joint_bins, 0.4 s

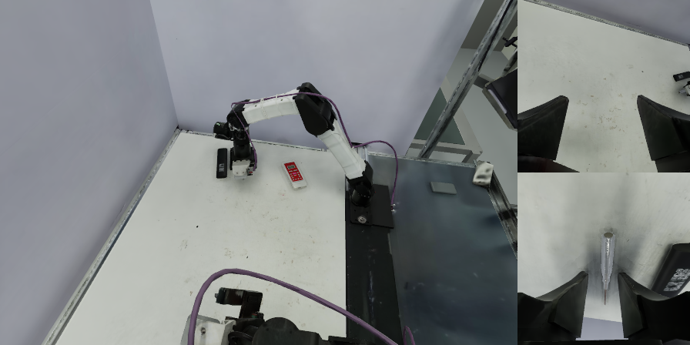R joints -8 131 106 -69 -5 -112, 431 -383 17, -6 10 -99, 97 25 -4, 36. L joints -2 59 61 -24 11 -23, 333 252 299, 91 -22 -36, -5 -91 41, 90. Camera 234 381 826, 12 -67 -73, -98 -19 1

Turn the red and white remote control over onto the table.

125 93 97 139 140 228 103 128 128 128 128 128 128 255
